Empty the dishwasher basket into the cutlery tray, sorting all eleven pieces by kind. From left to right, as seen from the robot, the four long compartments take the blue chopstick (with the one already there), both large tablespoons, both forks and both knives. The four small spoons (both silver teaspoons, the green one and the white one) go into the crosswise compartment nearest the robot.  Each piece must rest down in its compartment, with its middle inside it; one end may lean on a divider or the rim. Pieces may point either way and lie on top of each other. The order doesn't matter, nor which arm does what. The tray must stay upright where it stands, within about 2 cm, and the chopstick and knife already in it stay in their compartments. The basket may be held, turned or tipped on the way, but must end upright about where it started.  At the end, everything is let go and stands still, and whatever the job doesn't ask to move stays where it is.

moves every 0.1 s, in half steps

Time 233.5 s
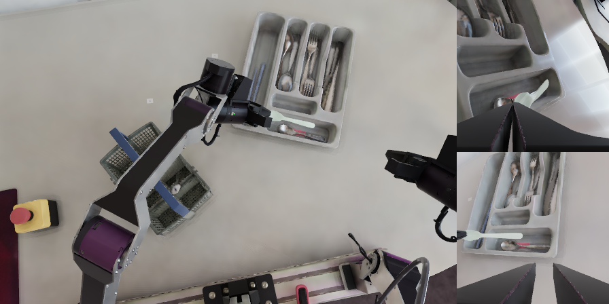C574 R577636287478576561593535491015 L524665318576561520561442445002

L528538504497504495498
L524534503499504496498
L525532501499504496498
L521532498
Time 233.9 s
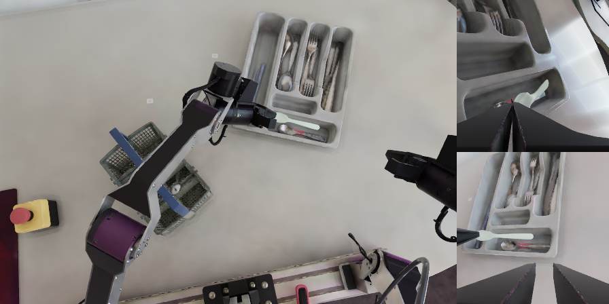C574 R577636287478576561593535491015 L528670319578559519558441444002

L517524499499504498498
L513520498
L513518498
L514518496501504498498
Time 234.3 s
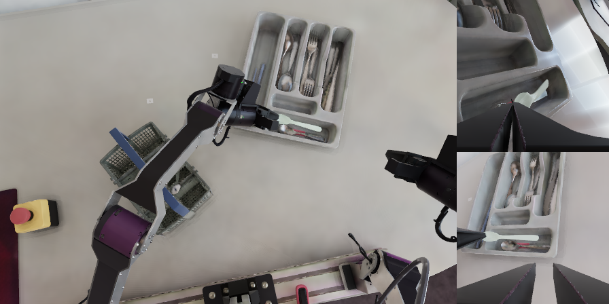C574 R577636287478576561593535491015 L530672319579558517557440444002

L516520496
L511518497
L507514498
L505508497
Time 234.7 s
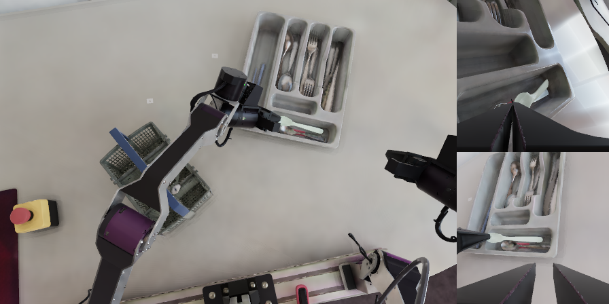C574 R577636287478576561593535491015 L531674319580558517556440443002

L504504499
L504504499
L504504499
L502506499
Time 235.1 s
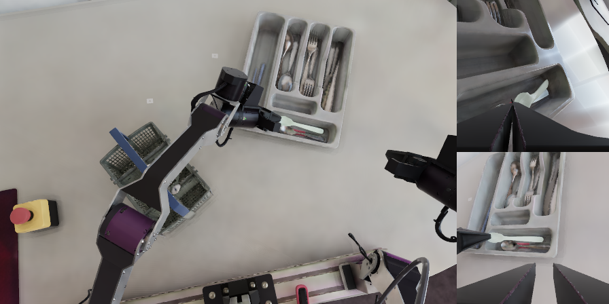C574 R577636287478576561593535491015 L532675319580558516556440443002

L501504498
hold
hold
L501500498500502500515
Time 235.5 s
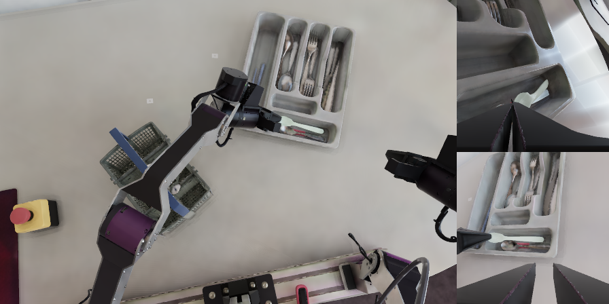C574 R577636287478576561593535491015 L532675319580558516555440443003

L500498500500502500515
L500502500498500499511
hold
hold
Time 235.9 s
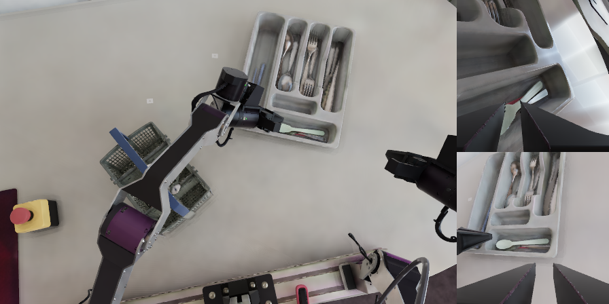C574 R577636287478576561593535491015 L532675319580558516555439443015

hold
hold
L498484499
L496468501
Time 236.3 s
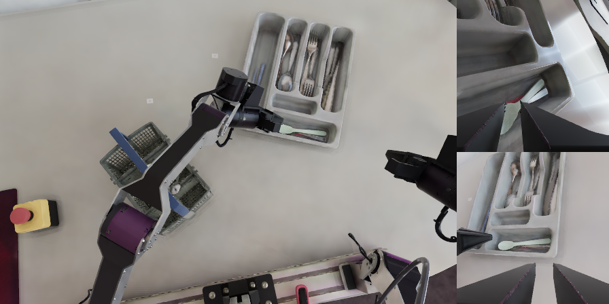C574 R577636287478576561593535491015 L532675318580558515555439443015

L487448500504502501500
L481428500510502501500
L470424497518504503500
L456426495523506507500
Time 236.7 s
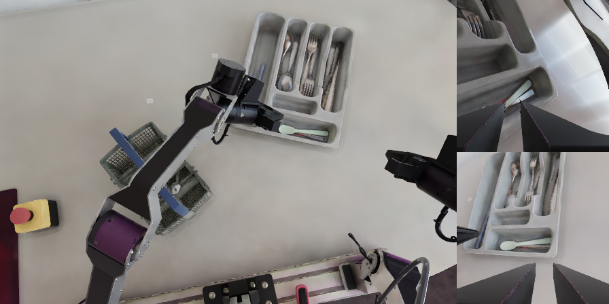C574 R577636287478576561593535491015 L529664317580558516554445436015

L443436489522506511500
L437440487524506511500
L434444484526506512500
L432450481526508512500
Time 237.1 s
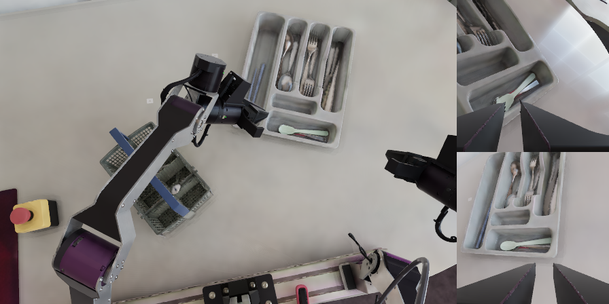C574 R577636287478576561593535491015 L518654315576562521553461424015

L434454478526508512500
L432458477526506512500
L430462476528506511500
L430464476528508511500
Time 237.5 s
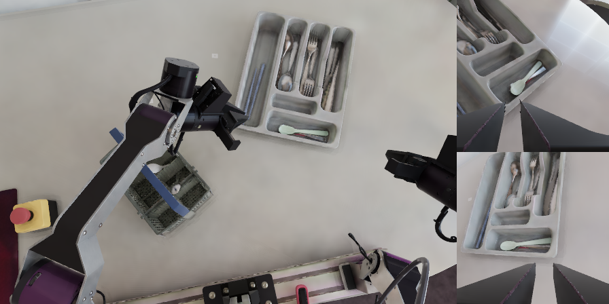C574 R577636287478576561593535491015 L506648310572563527549480415015

L427466478530506511500
L427466478530506511500
L429466478532506512500
L429466478533504510500
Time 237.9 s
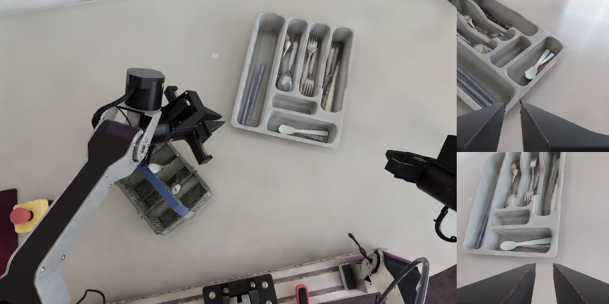C574 R577636287478576561593535491015 L493643306569563536544503410015

L430462476533504510500
L430462476533502510500
L434458476535502509500
L435458474535502509500
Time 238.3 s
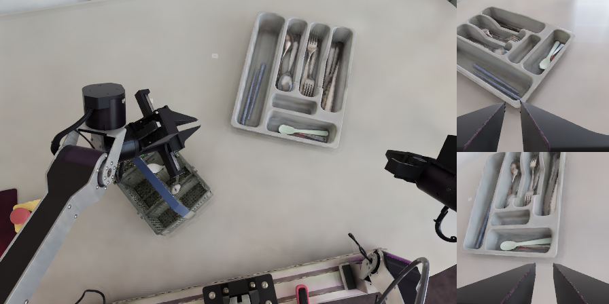C574 R577636287478576561593535491015 L481637302566558547540526412015

L436458470534500511500
L438456469534500511500
L440458463534500512500
L441460459535500515500
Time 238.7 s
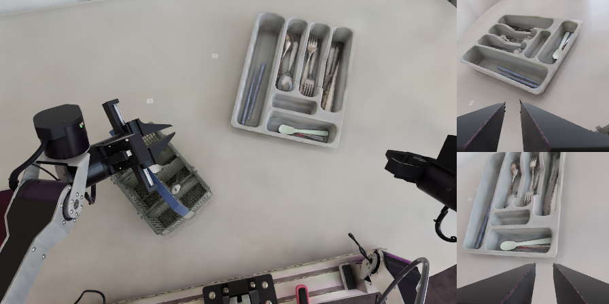C574 R577636287478576561593535491015 L470630297562552558534548419015

L443466453535502517500
L444470449535502517500
L446482446531500520500
L447490442531500522500
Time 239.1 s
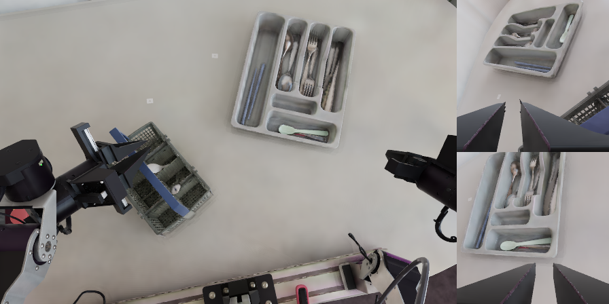C574 R577636287478576561593535491015 L460626288557547567524569432015

L454504440530502526500
L456514438527502527500
L463530443522504530500
L467540450520504531500
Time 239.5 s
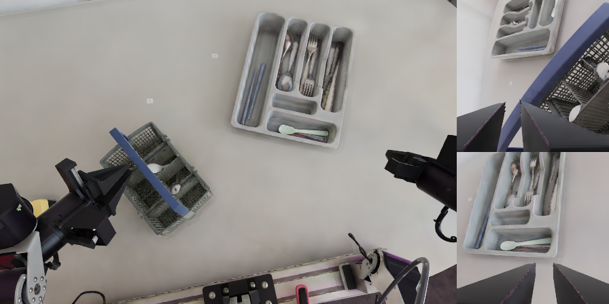C574 R577636287478576561593535491015 L452629277551545573504584446015

L476554468515506532500
L481564480513506533500
L488570498508506534500
L495566509506506529500
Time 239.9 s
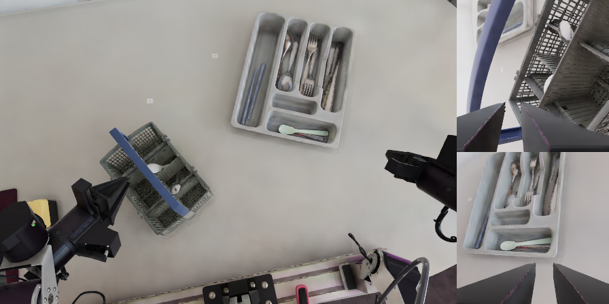C574 R577636287478576561593535491015 L449641275543549576482587453015

L503546509503506518500
L507540511498504514500
L506534514500504515500
L508532515500504513500
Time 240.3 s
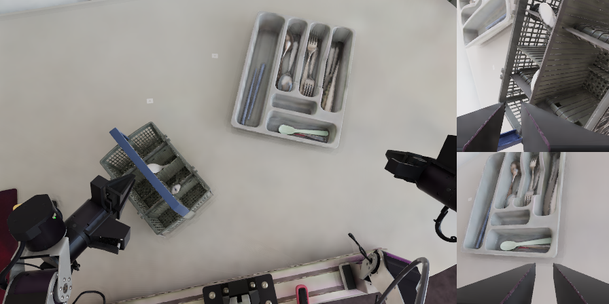C574 R577636287478576561593535491015 L450647278540553575472585455015

L507530511499504510500
L506524508498504508500
L504520507498502506500
L504518507
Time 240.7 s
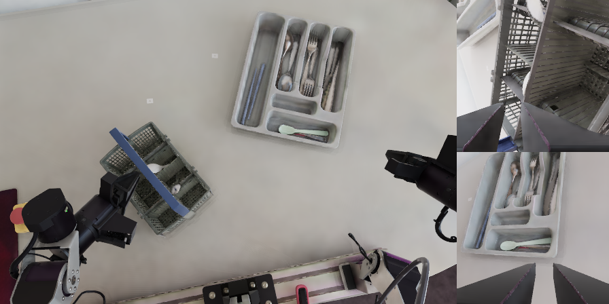C574 R577636287478576561593535491015 L451651280539555574467583456015

L506516506500502506500
L506518506500502506500
L506514506498502506500
L503510503
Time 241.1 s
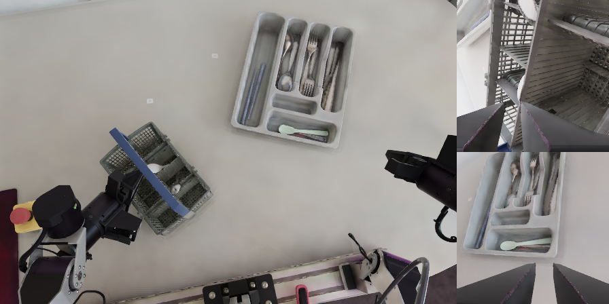C574 R577636287478576561593535491015 L452654281538556574464582455015

L502504501
hold
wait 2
L501510504
L503516509
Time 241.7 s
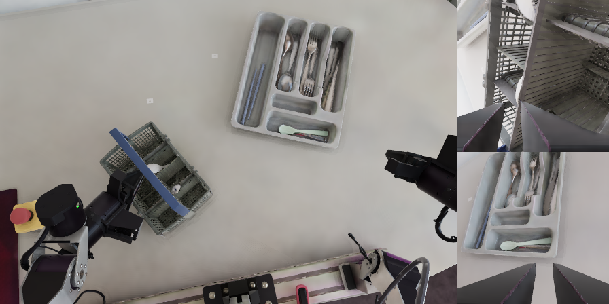C574 R577636287478576561593535491015 L452654282537556574464582456015

L505518512
L506518508
L506508508
L506500506
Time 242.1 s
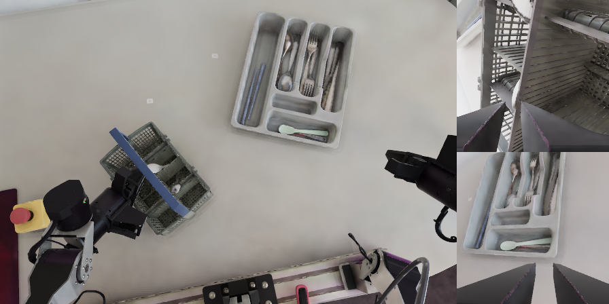C574 R577636287478576561593535491015 L453657283537557573463581455015

L506494508
L504494507
L505494510
L505496510
